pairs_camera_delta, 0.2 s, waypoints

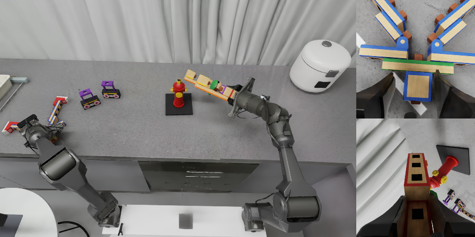R 201 -102 803, -43 -40 81, -41 88 23, 31. L -593 82 946, -33 17 93, 74 -56 37, 55. Camera 870, 0 -55 -83

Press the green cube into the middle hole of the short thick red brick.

R: position x=+0 y=+0 z=+0 rotation rx=+0.0 ry=+0.0 rz=-0.1 grip=-31 | L: position x=+2 y=+0 z=+3 rotation rx=-1.1 ry=+0.3 rz=+1.1 grip=-1
